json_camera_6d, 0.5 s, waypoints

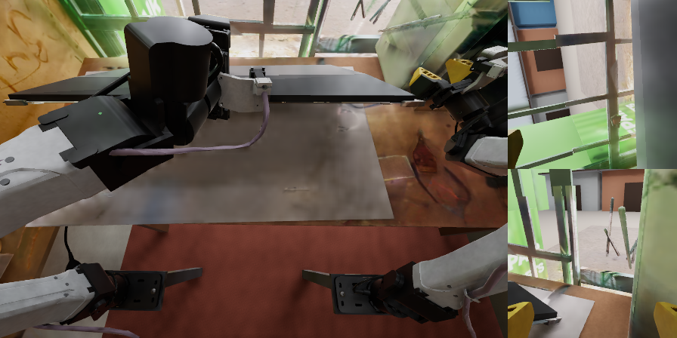R 427 -235 501, -32 -89 32, 95 -30 12, 81. L -56 -184 376, 22 -71 67, -8 67 74, 94. Camera 564, 0 -39 -92
{"right": {"position": [0.427, -0.235, 0.501], "rotation": [0.016, -0.338, -0.941, 0.947, -0.296, 0.122], "gripper": 0.081}, "left": {"position": [-0.056, -0.184, 0.376], "rotation": [0.973, 0.214, -0.088, -0.080, 0.668, 0.740], "gripper": 0.094}}

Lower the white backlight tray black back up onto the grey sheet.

{"right": {"position": [0.403, -0.203, 0.487], "rotation": [-0.015, -0.366, -0.931, 0.918, -0.374, 0.132], "gripper": 0.080}, "left": {"position": [-0.073, -0.120, 0.379], "rotation": [0.982, 0.158, -0.105, -0.012, 0.606, 0.795], "gripper": 0.093}}
